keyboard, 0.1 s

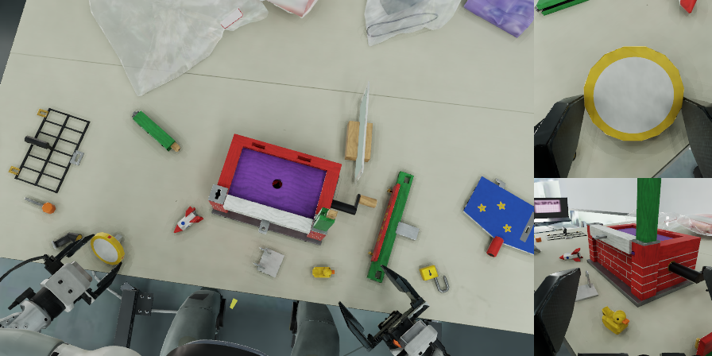R 152 741 8, -64 -13 76, 77 -2 64, 82. L -282 809 69, 52 46 72, 68 29 -68, 62. Camera 837, 0 97 24, 100 0 0

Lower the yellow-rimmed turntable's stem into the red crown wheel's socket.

L> d1 r10 x41
